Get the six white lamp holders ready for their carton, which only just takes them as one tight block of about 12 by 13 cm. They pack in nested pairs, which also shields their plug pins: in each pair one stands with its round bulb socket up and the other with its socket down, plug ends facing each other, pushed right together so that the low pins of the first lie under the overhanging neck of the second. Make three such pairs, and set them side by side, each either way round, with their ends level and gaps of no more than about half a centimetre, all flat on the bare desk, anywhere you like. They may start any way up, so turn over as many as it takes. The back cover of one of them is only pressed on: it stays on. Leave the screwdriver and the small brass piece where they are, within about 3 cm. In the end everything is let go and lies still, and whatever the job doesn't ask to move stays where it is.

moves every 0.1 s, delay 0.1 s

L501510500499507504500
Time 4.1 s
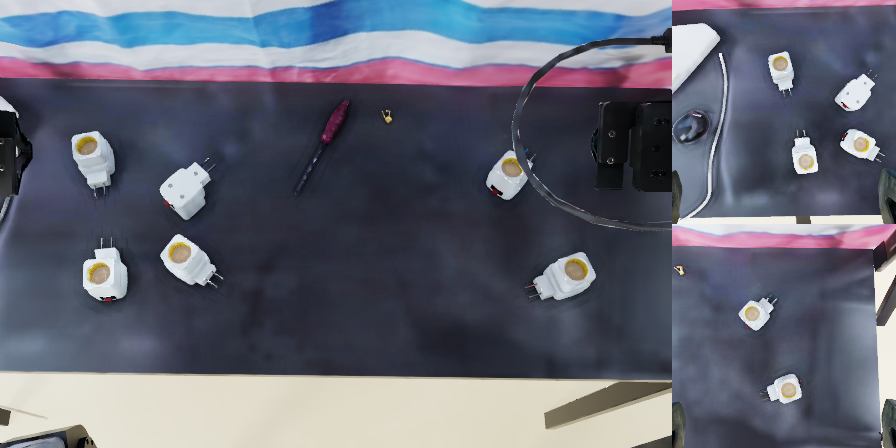C569 R566637319499586552600500502098 L416636318502589546600502493098

L502520501498514508500
L505540498496529516489
L507550497497541521489
L510558496497552525486
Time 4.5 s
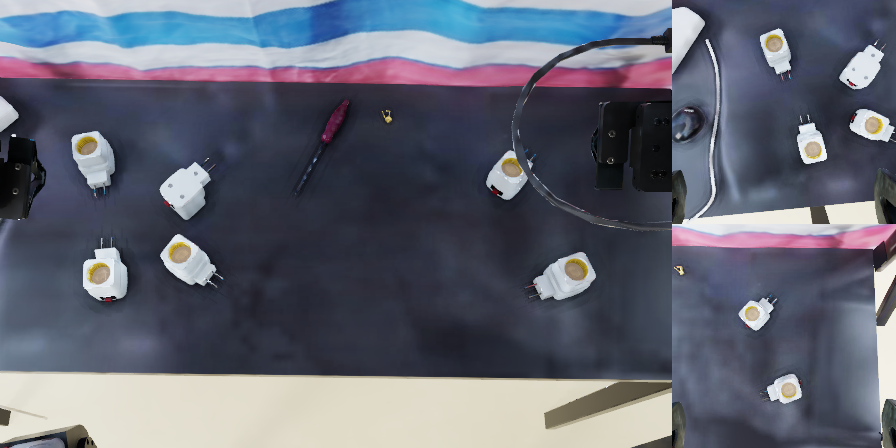C569 R566637319499586552600500502098 L417650316503593536596508473088

L509560498497558526491
L509561500497562525488
L509562501497563524492
L508556501498560521490
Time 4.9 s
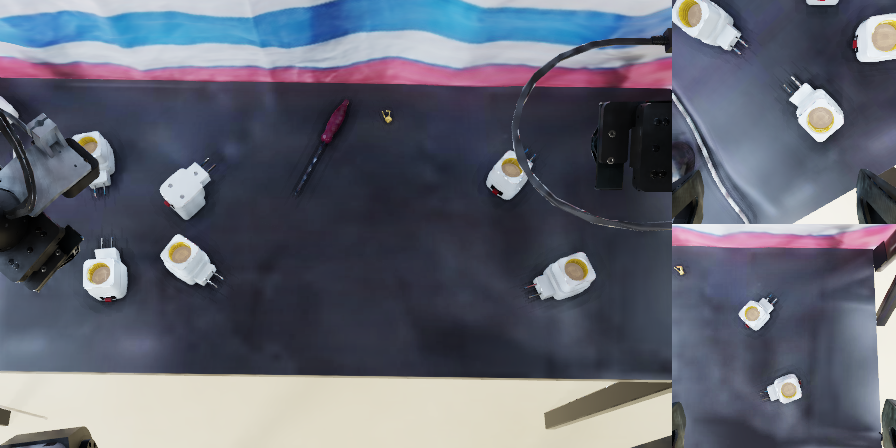C569 R566637319499586552600500502098 L421674312501597523563517424072

L508551501499556518493
L505536503500545513494
L504527502499535510500
L502513505500522506500
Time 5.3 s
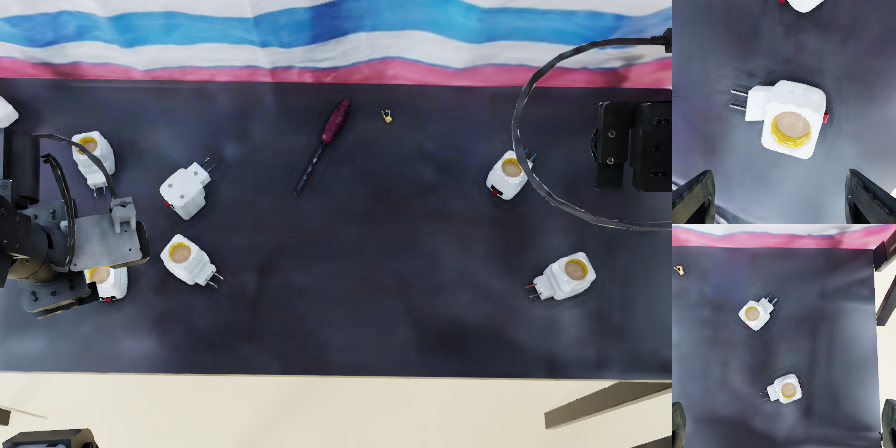C569 R566637319499586552600500502098 L424689309499598518519518403064

L502505504501513504500
L501501503501507502500
L501500501501504501500
L501500500500503501500
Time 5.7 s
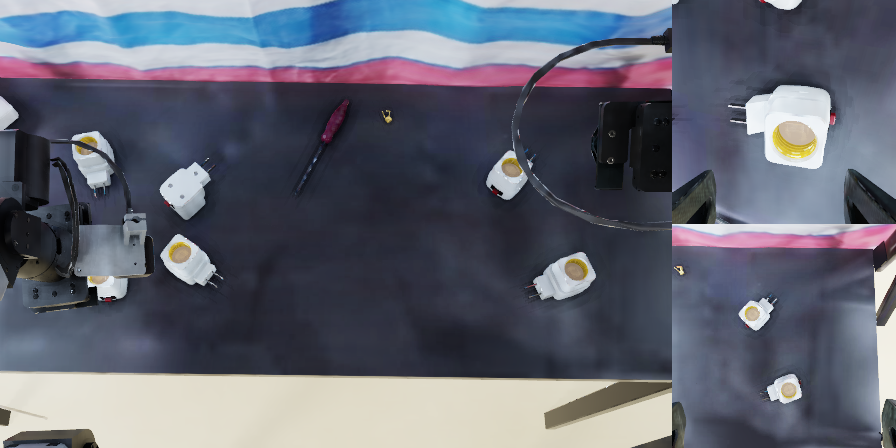C569 R566637319499586552600500502098 L424690311498598519509519402064

hold
hold
hold
hold
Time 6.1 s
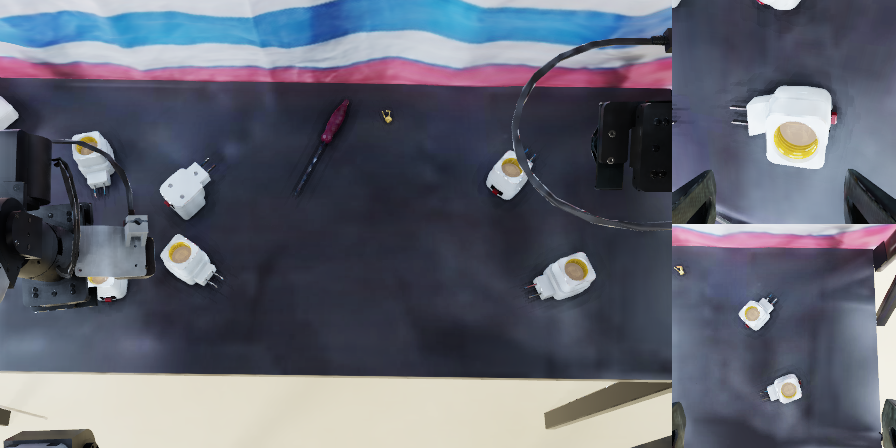C569 R566637319499586552600500502098 L424690311497598519507520402064

hold
L501508499496500499500
L502517498491500499500
L502524498487500499500
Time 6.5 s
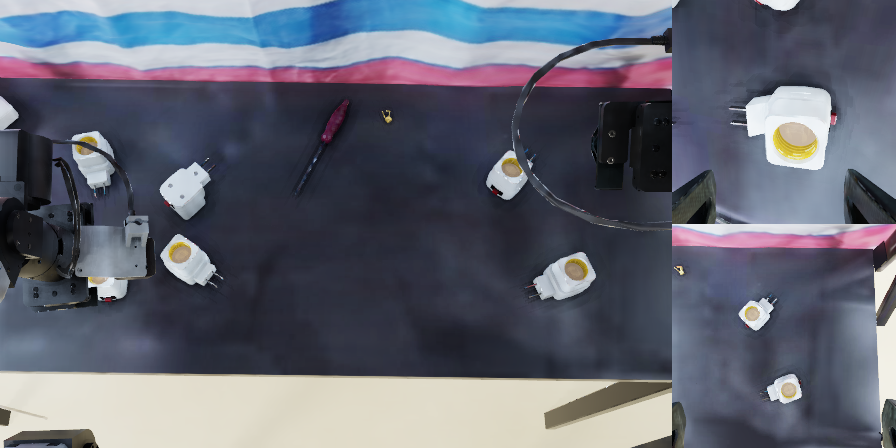C569 R566637319499586552600500502098 L424692310497599516507516402064

L502526500486500499500
L502520502489500499500
L501515505491500499500
L501506507496499499500
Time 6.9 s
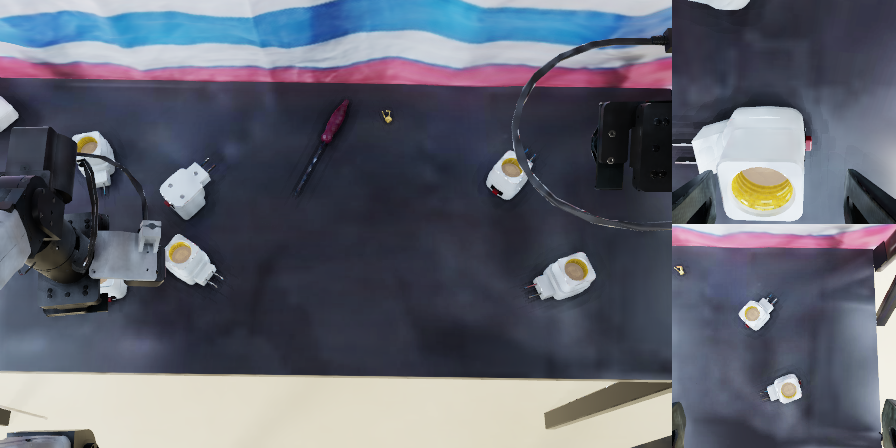C569 R566637319499586552600500502098 L425701309498600499506499400064

L500500507
L500496505
L500496505
L500496505
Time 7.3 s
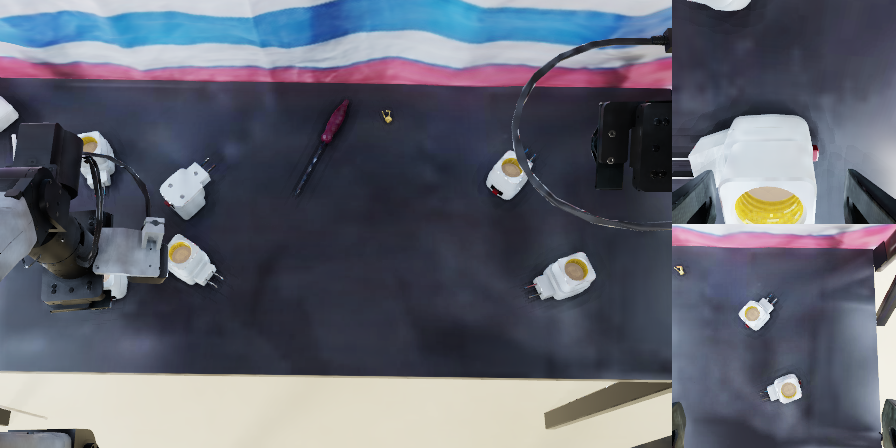C569 R566637319499586552600500502098 L425703310498600498506498400064

L500496505
L500497504
hold
hold
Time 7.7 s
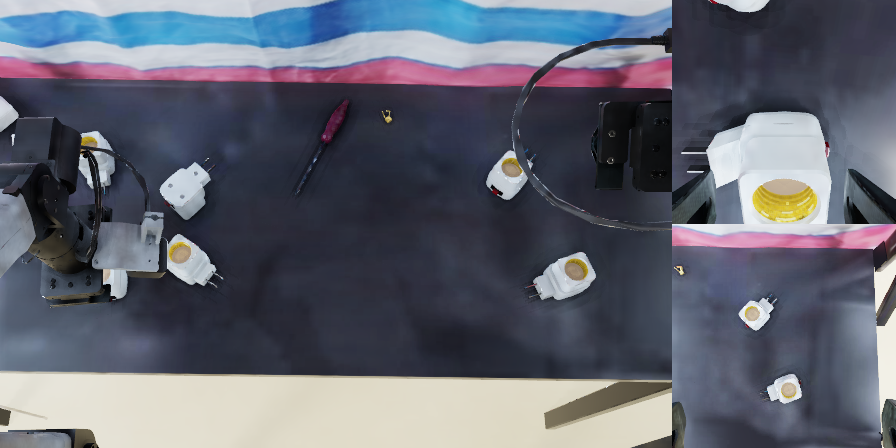C569 R566637319499586552600500502098 L425701312498600500506500400064

L501500498
L501500498
hold
hold
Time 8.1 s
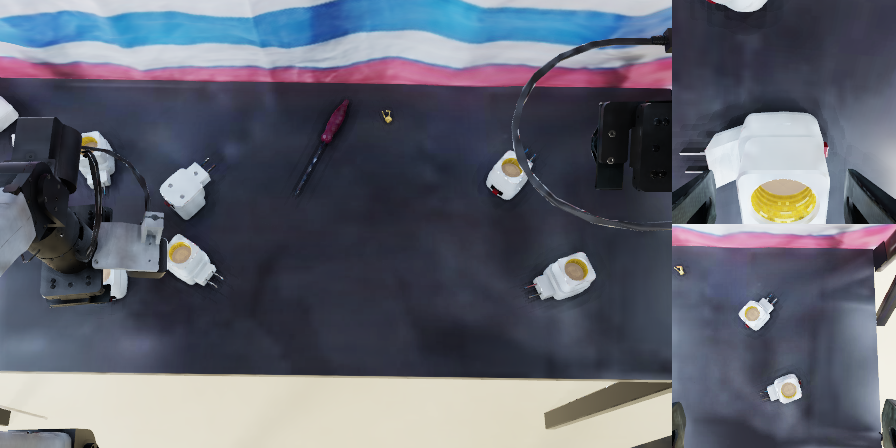C569 R566637319499586552600500502098 L425701311498600499506499400064

hold
hold
L501500500500500500460
L501500500500500500460
L500500500500500500460
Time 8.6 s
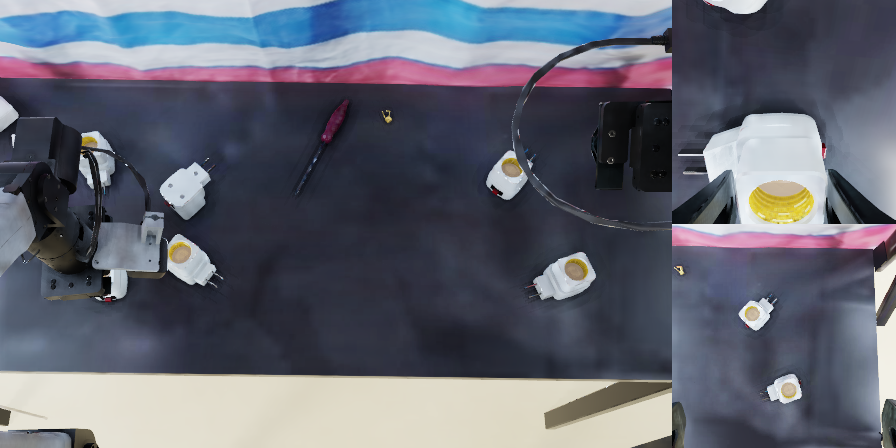C569 R566637319499586552600500502098 L425701311498600499506499400036

L500501500501500500465
L500501500500500500465
L500501500500500500465
R489501501505494504500 L500491499506500501490
R478501502510488508500 L500480498512500501490
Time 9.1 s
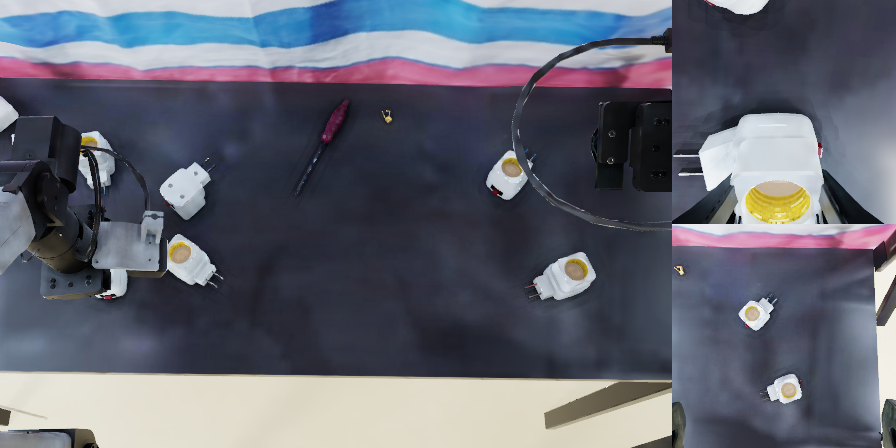C569 R566637320499585552600500502098 L425701311499600499506499400036

R465503498516478513500 L503463496522499499490
R453500495522470515500 L505450496530499498490
R444500491528463517493 L518452498532491487490
R438499491532458518493 L530461499529484476490
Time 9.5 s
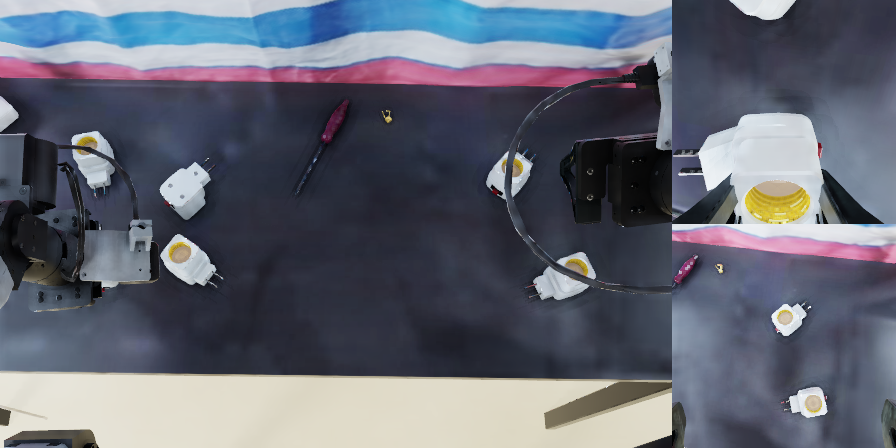C569 R557644316477577560596510525095 L426687308501596527509527404036

R435498491537456517493 L546470501523478458490
R433494491540454517500 L556472503520474446490
R432491488545453517495 L564467504514476435490
R434487486548454517500 L568461505510480428490
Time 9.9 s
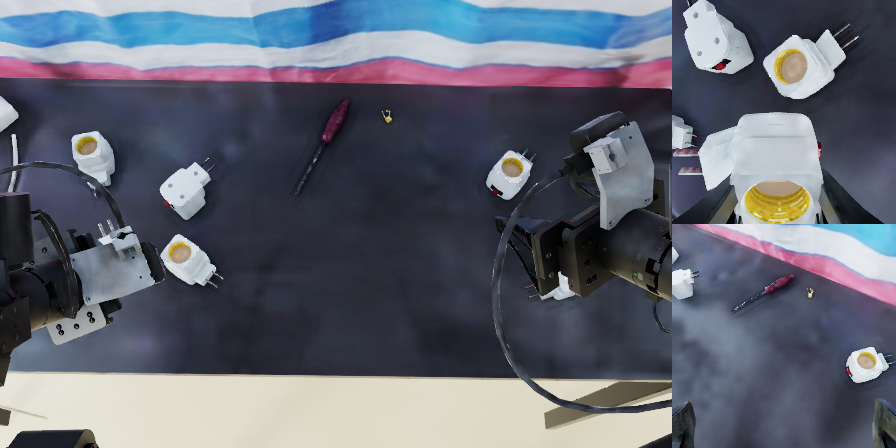C569 R540653310441553561575510565087 L438682304530582548545532417036

R436485483551455517495 L570455505503489425490
R437482480554456518500 L570451503498496425490
R442483479553459518495 L569446501491507429490
R447484477552462517500 L568442498487515432490
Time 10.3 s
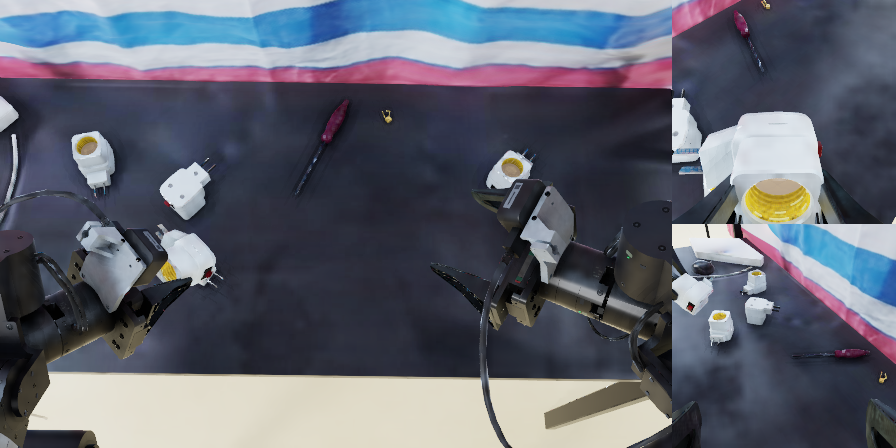C569 R523660305413522543541487590081 L456678303571548551563486424036

R455487480547467516500 L565443494480522440490
R462487480543472515500 L563445490476529447490
R472484483536478513500 L557450489473531457490
R479485485529483511500 L553455489472532465490
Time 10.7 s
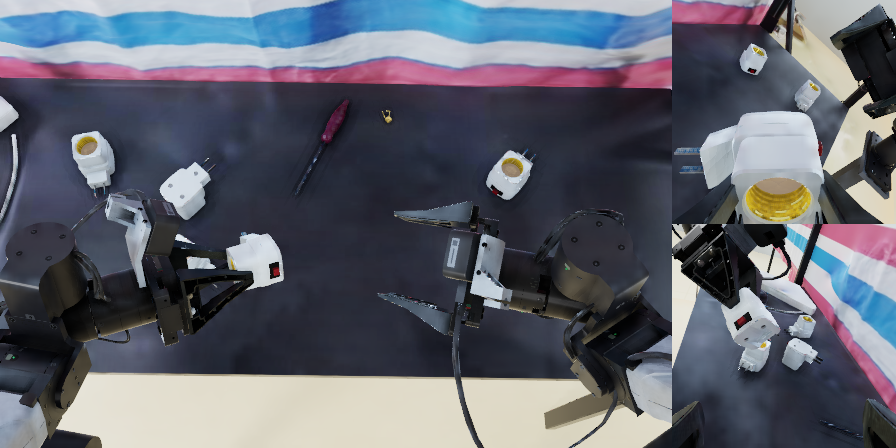C569 R510667302402506520516462591079 L473673303595518525531436430036

R489487489520490508500 L543464489475527474490
R494490493512494505500 L533468491480522482490
R498491495507497503500 L519466495493513488490
R499496496504498502500 L508466499504506491490
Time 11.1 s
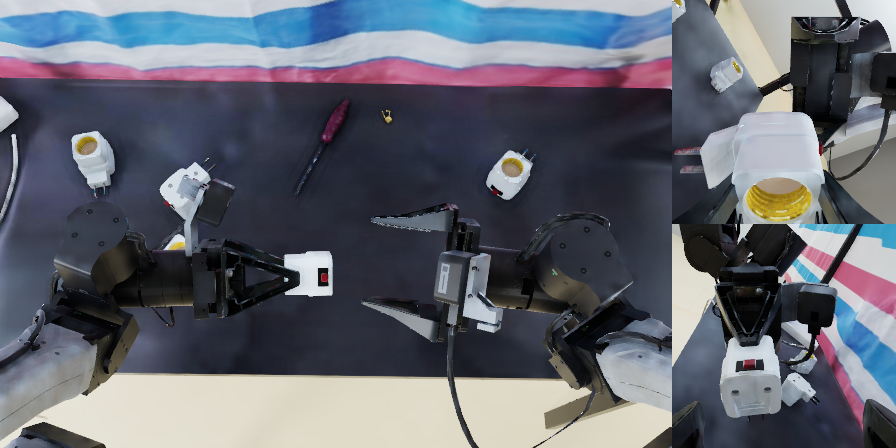C569 R507665301401498513512450586079 L484672301600505500504411454036

R499498497502498501500 L503474499508502494490
R499499497 L502481500509501495490
R499501497 L502484500509501496490
R499501498 L501485501509500497490
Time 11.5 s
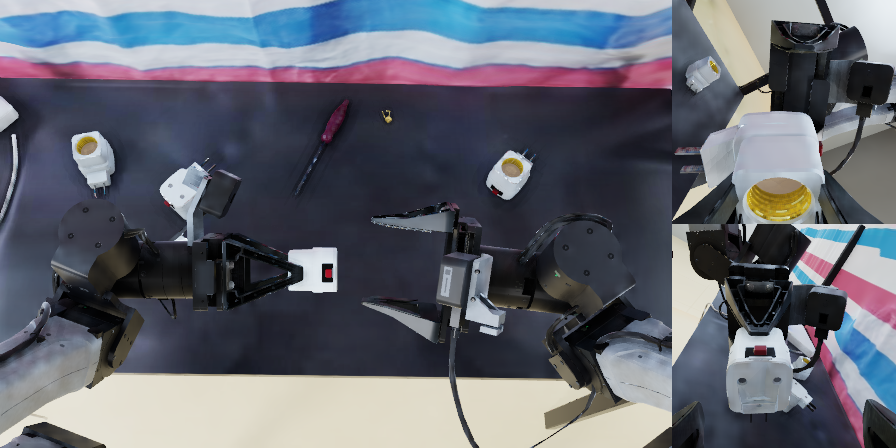C569 R507664300401497512512449585079 L485668301600501498500412453036

R499502498 L501488501508500498490
R499502498 L501491501506500498490
R499501499 L501493501505500499490
L500496500503500499490
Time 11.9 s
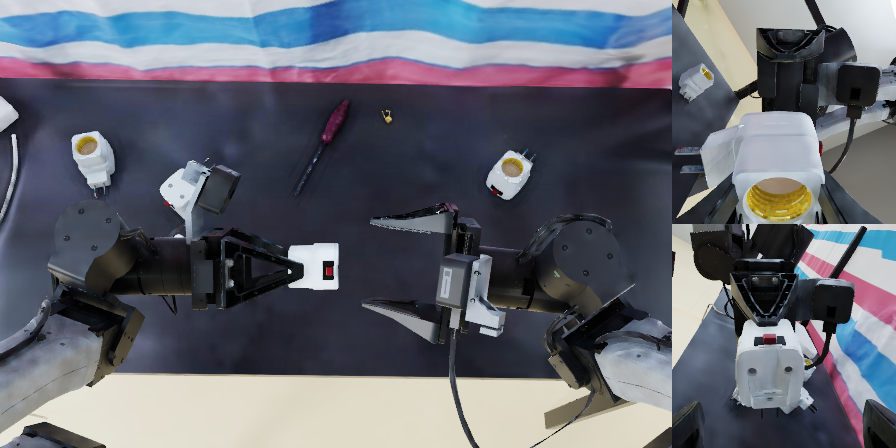C569 R507664300401497511511448585079 L485666301600499497498414449036

hold
hold
hold
hold
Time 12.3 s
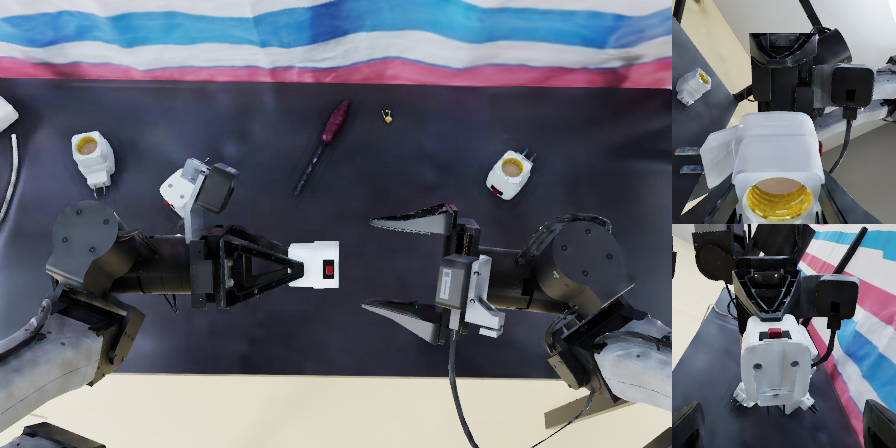C569 R507664300401497511511448585079 L485665301600499497498415448036

hold
R491500499500498499500
R483500498501495499500
R477499499501494499500
R477495503501495500500
R479494503501496501500
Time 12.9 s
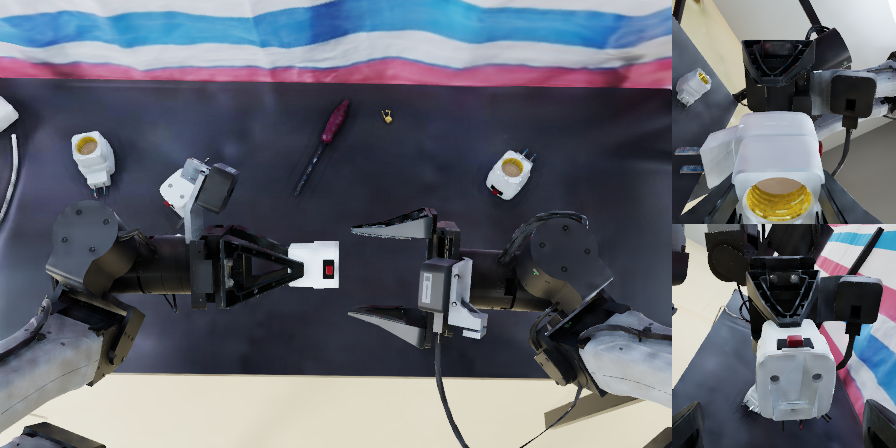C569 R501666299400498505505448586079 L485665301600499497498415448036

R481495504501496501500
R487495504
R493492504
R497490503
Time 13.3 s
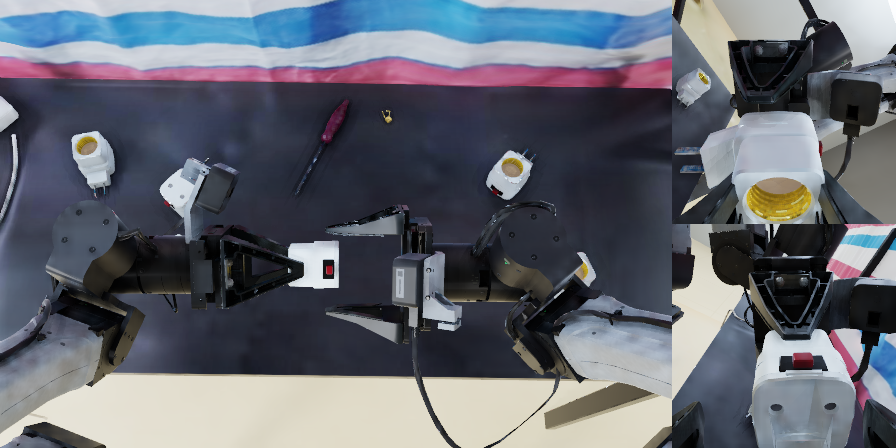C569 R497667299400499501501449586079 L485665301600499497498415448036

R498491502
R498491502
R498491503
R498491502
R499494501
R500497500
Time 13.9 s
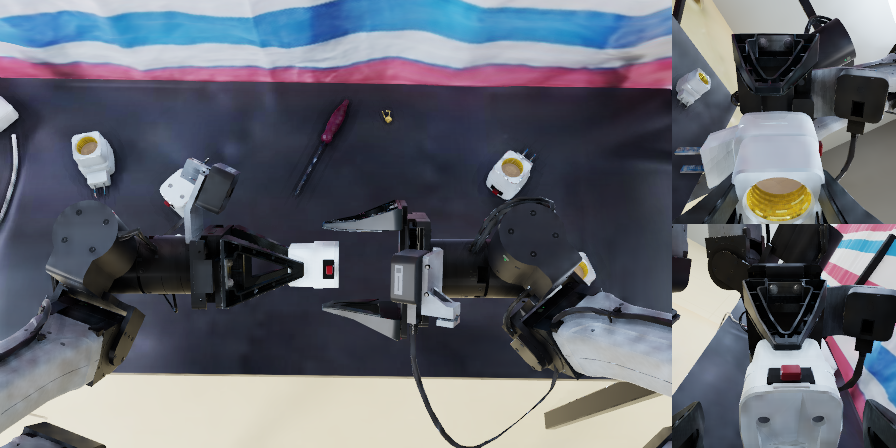C569 R496665300400498501502448585079 L485665301600499497498415448036

hold
hold
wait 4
R500499500500501500460
R500499500500500500460
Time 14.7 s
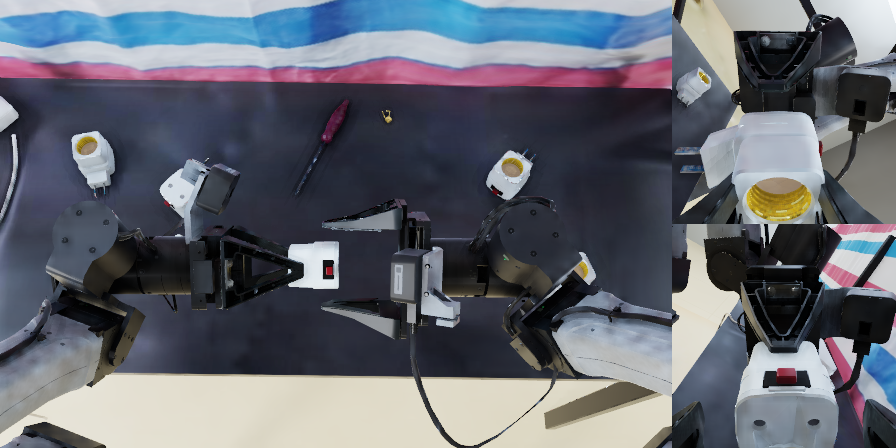C569 R496665300400498501502448585060 L485665301600499497498415448036

R500499500500500500460
R500500500500500500460
R500500500500500500460
R500500500500500500460
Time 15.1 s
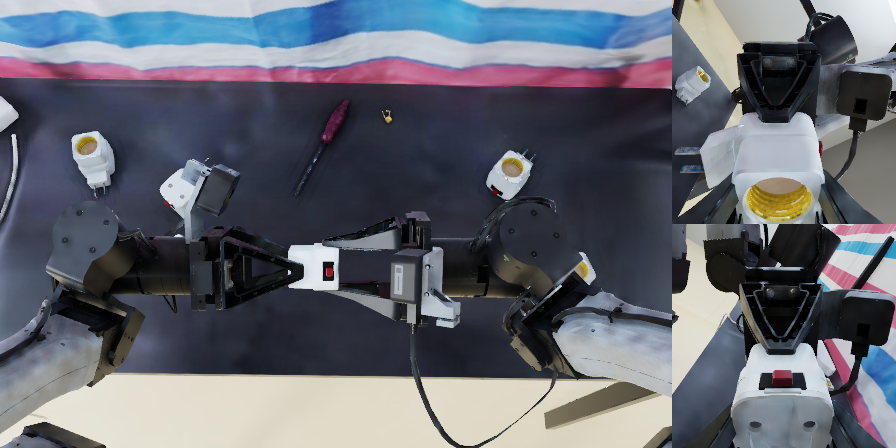C569 R496665300400498501502448585042 L485665301600499496497415448036

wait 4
L500500500500500500524
L500500500500500500524
L500500500500500500522
hold
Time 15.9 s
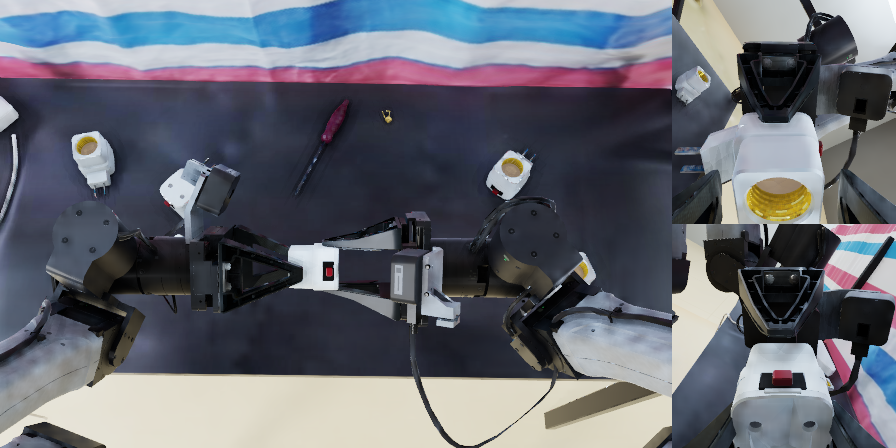C569 R496665300400498501502448585042 L485665301600499496497415448059

hold
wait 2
R508502500498500499490 L487500499
R515504500497500498490 L473500498
R520511505485504494490 L464513504494491504500
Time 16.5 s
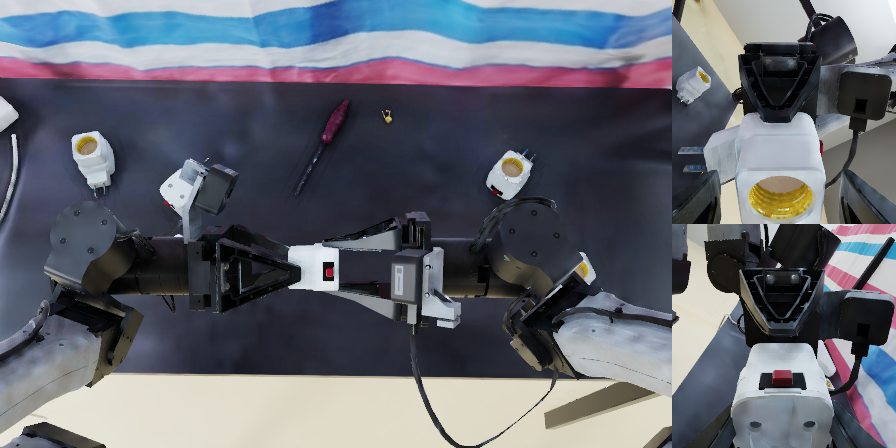C569 R497663299400497500502447585042 L482665301600499499498415447059

R522522510472509489490 L464527507487484508500
R517533514454515483490 L467540507486477518500
R513540517441520479490 L466550510485472526500
R512545522430528475490 L463554512489472538500
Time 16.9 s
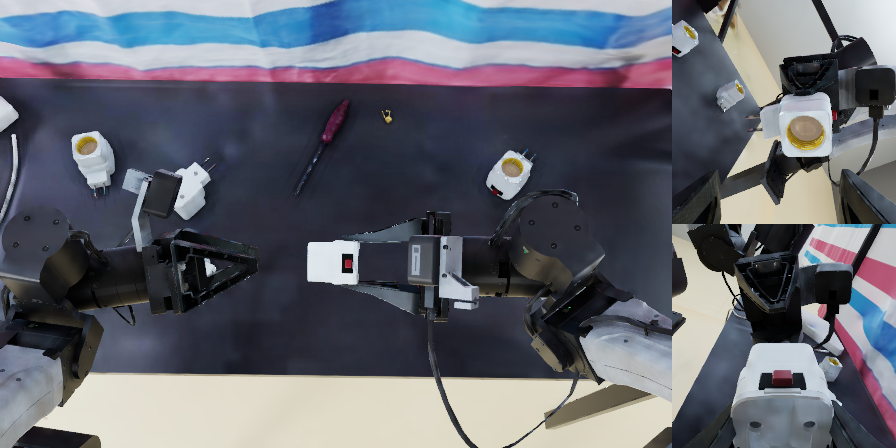C569 R502666301401508508506473596042 L471670303598509520518414453059

R512545527425534473490 L459554515491474548500
R514544527424541472490 L456552514493483558500
R517546524425544471490 L452552510492489565500
R519548520429548469490 L452550506489501569500
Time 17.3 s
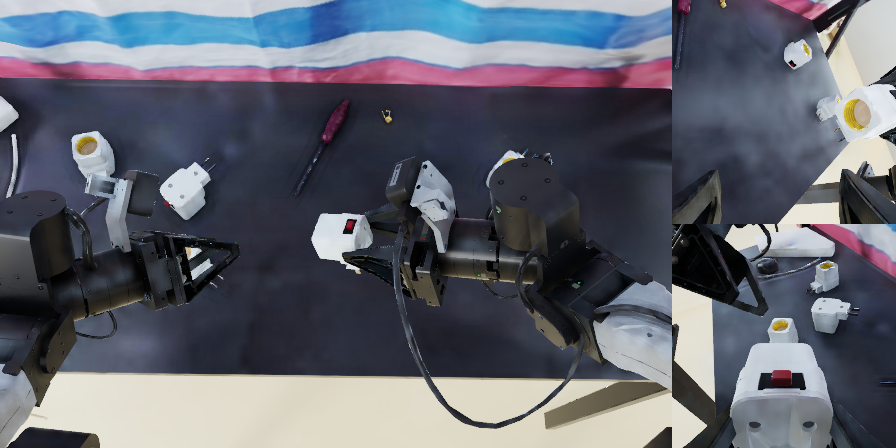C569 R503670311411539524538532587042 L461677310576551541565433463059

R522551519432551467490 L451548503486509572500
R524552517437555465490 L453542504485518569500
R527549514443557463490 L455535504484523565500
R527545513452557462490 L464525502486522550500
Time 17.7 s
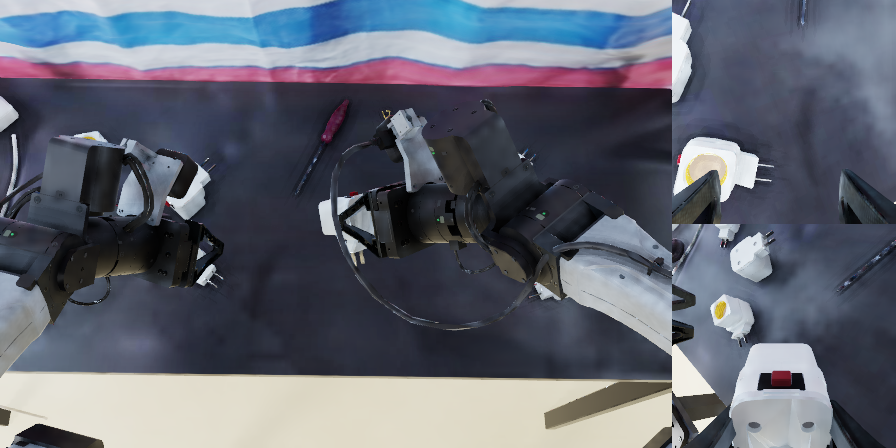C569 R503677320438575525578554530042 L453687315532591526588481456059

R527541512459557462490 L472517501488519537500
R526536510468551465490 L481509497492512522500
R525532508475545468490 L489504496495507512500
R522526504482535474490 L494502496496504506500
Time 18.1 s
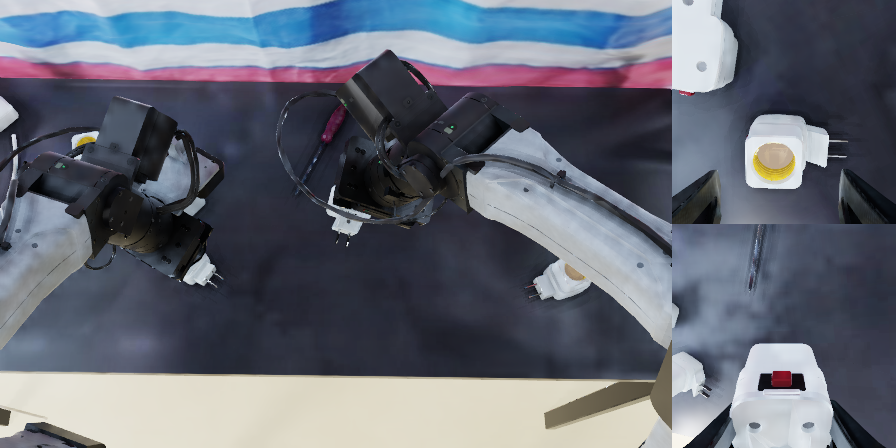C569 R503684327472594517591532474042 L449690317509598516583501444059

R517521502488526480490 L497501497497502504500
R517517497492517485490 L499500498497501503500
R516515495494511489490 L499500498497500502500
R514513495496506491490 L500500498497500502500
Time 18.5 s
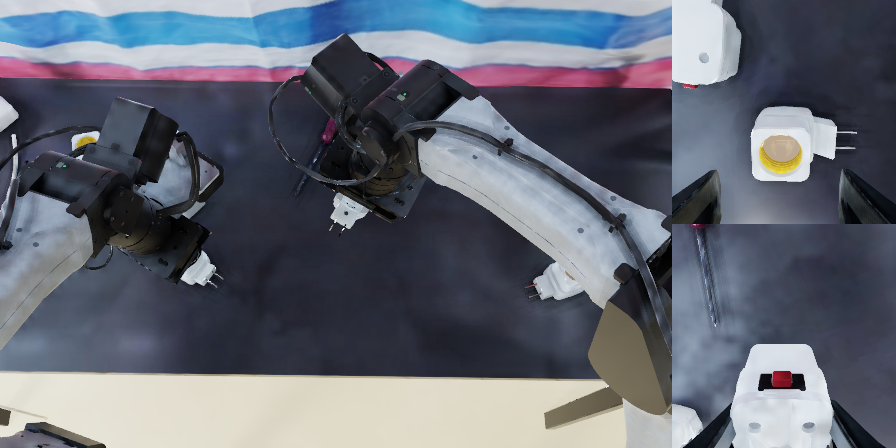C569 R503686329484598514587520455042 L448690317508599515582502443059

R512512497496504492490
R510512498497503493490 L500502498
R509512499497503493490 L499501499
R508512499498502494490
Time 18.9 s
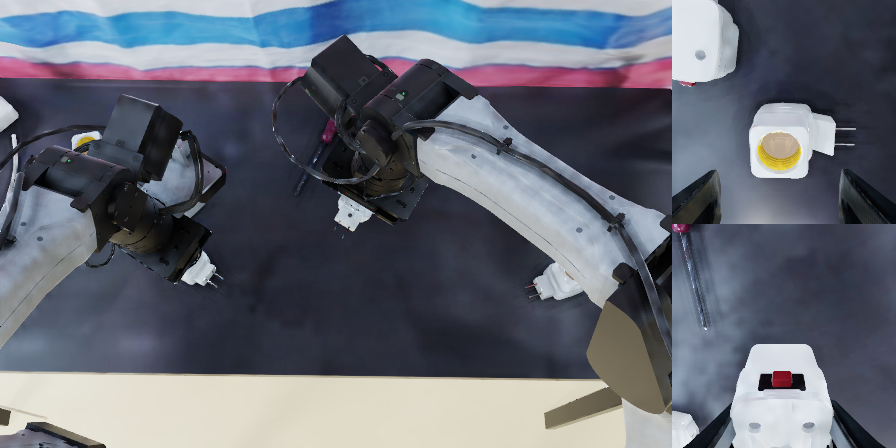C569 R505687328488598512586517452042 L448690316506599513581502442059

R506508499498501496490
R504503499
hold
hold
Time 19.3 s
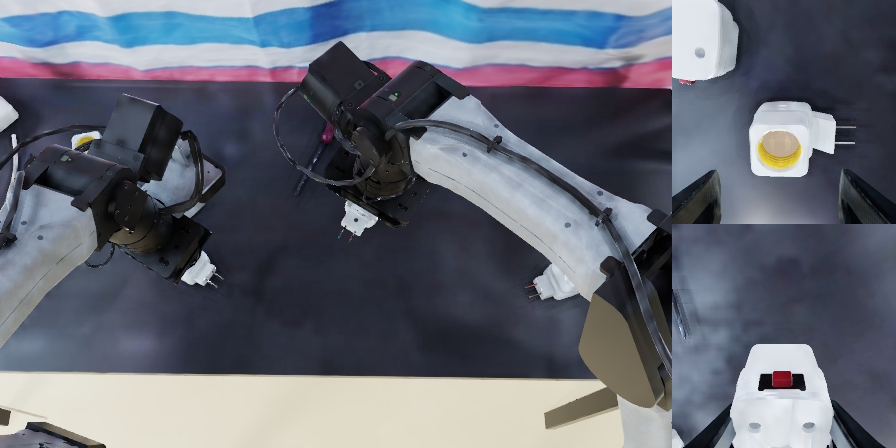C569 R506689328491599511586513451042 L448690316506599513581502442059

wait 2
R500513501498499498490 L499508501497500501500
R500527501496499495490 L499516501494500502500
R499538502494498493490 L499523501491500503500
R499543503493497492490 L499525501490500503500
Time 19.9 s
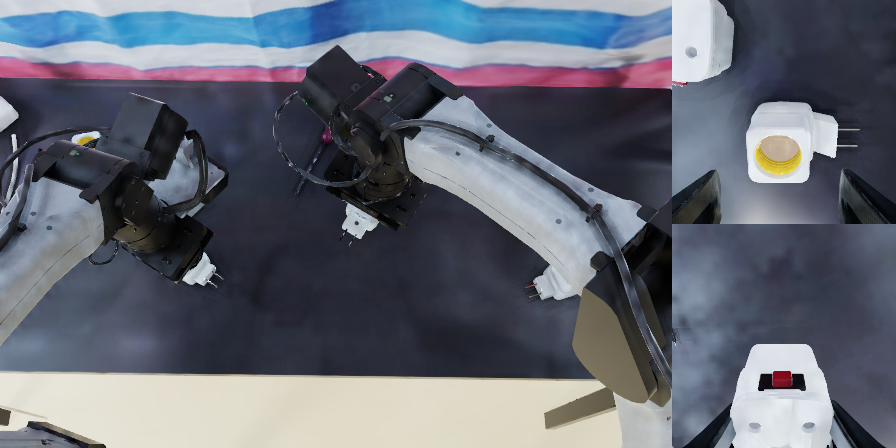C569 R507695328496600506587507451042 L448695316504600506581501442059

R498532504495498495490 L500521502492500502500
R497521504497498497490 L500518502493500502500
R497508503 L500511501496500501500
R497503503 L500505501
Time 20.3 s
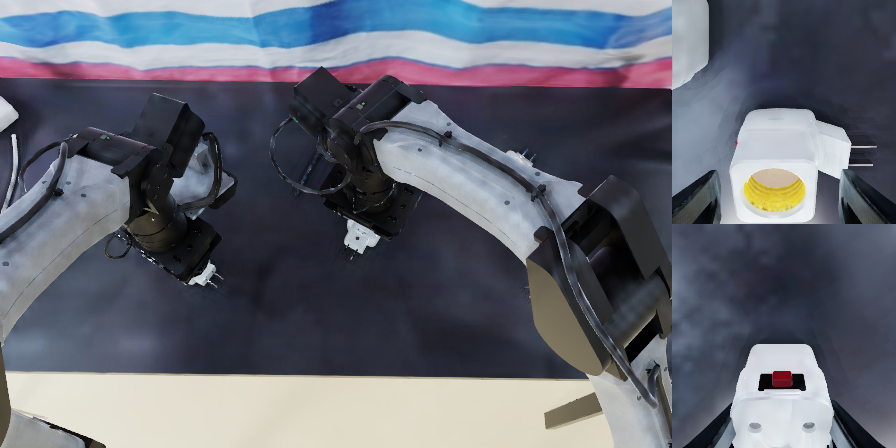C569 R506704328501600501587500451042 L449701317501600497581498442059

R499503502
R499503502
R499503501
R498503501
R499503501
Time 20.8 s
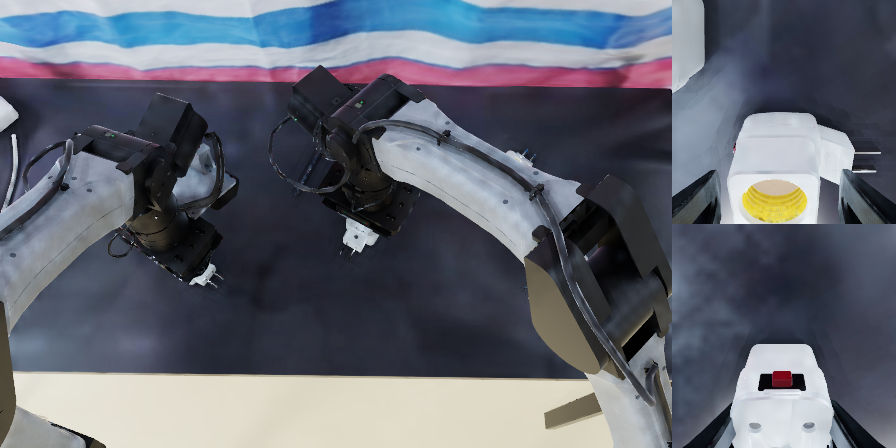C569 R506704328501600501588500452042 L449701317501600497581498442059

R499503501
R499503501
R499503501
R499503501
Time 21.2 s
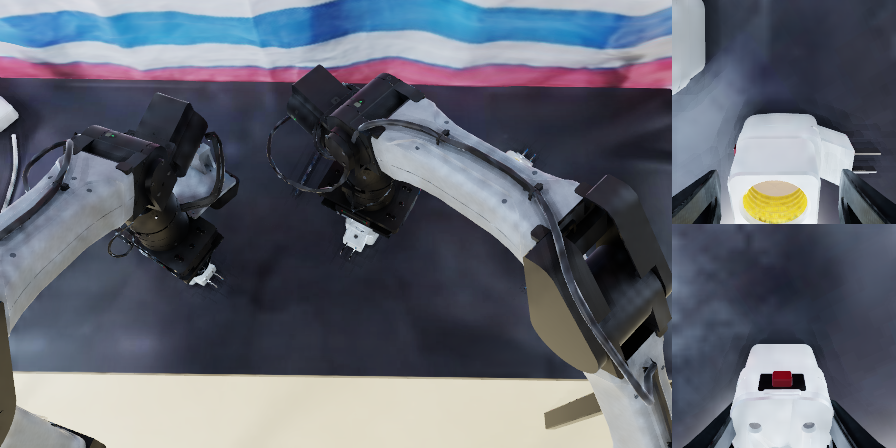C569 R506704329501600501588500453042 L449701317501600497581498442059

R499502501
R499502501
R500502500
R500502500
R500502499
R500502499500500500515 L500500500500500500460
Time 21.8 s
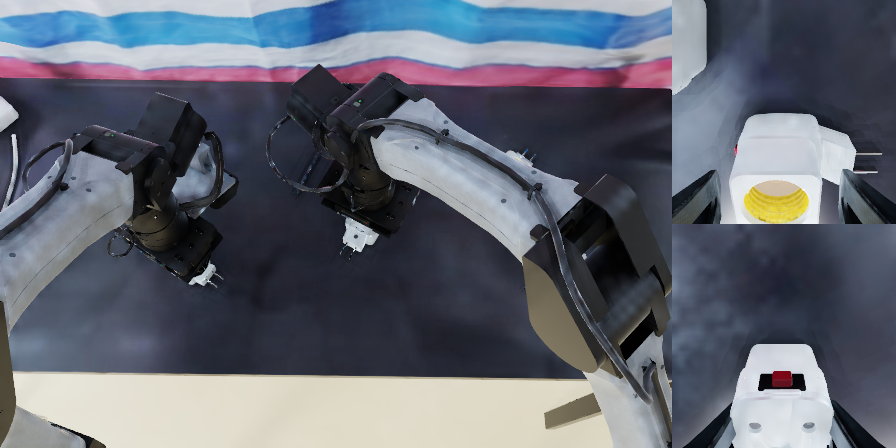C569 R506704329501600501588499453042 L448701317501600497582498442059

R501502500500500500515 L500500500500500500460
R501502500500500500514 L500500500500500500460
R503499497 L500500500500500500465
R503494496 L500500500500500500465
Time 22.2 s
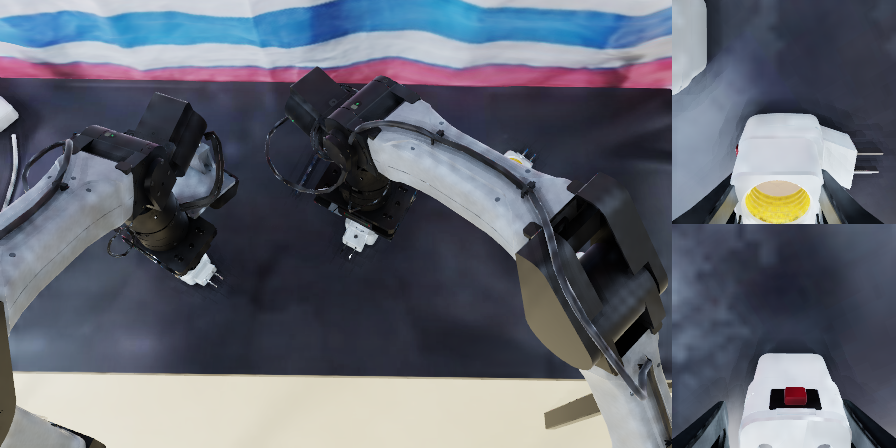C569 R505706329501600501588500453056 L448701317501600497581498442036

R502494497 L500500500500500500465
R502483498502500502500 L499487499506500498490
R502473498503500504500 L499474498511500497490
R502456499507500507500 L501459498517502495490
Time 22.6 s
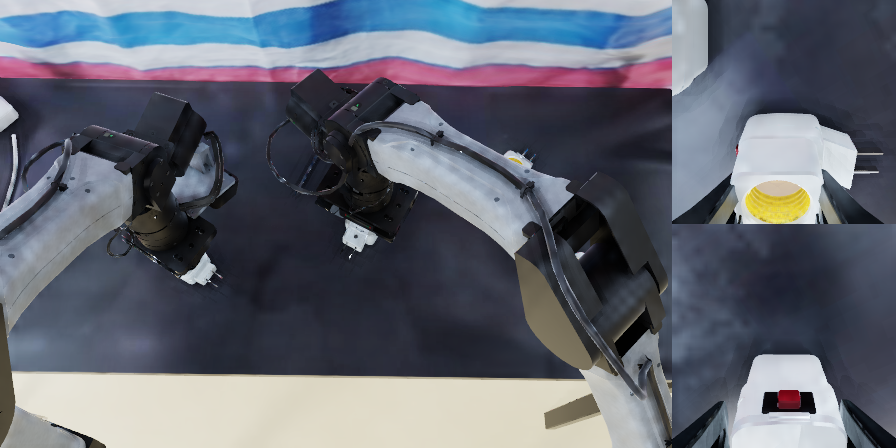C569 R506706329501600501588499453056 L448699317502600501582499442036

R501440500510499510500 L504451498521505494490
R511445498511494510500 L517464501514517498490
R523458497511490507500 L529480505507529502490
R545480492509482502500 L548495514501547508490
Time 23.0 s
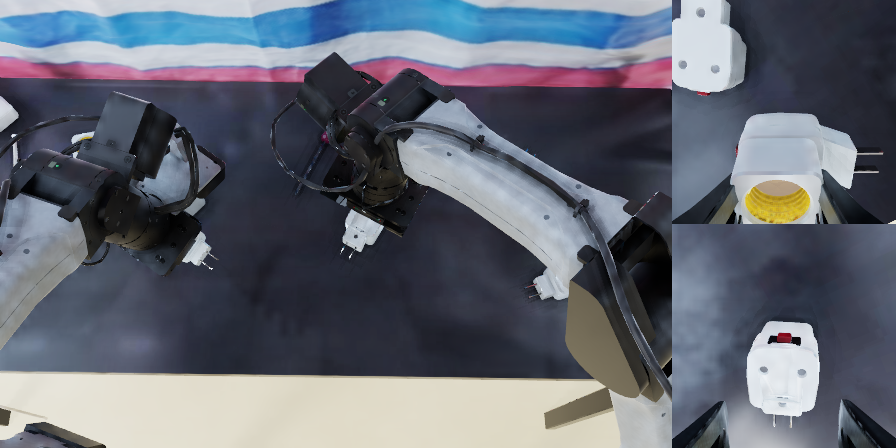C569 R509692326493599509590510457056 L451685317508598519574507433036

R558492493510476500500 L560499523499559511490
R571496490511470497500 L570500528499569513490
R574493490512465497500 L573500528500575513490
R575492490513462497500 L568500525500574512490
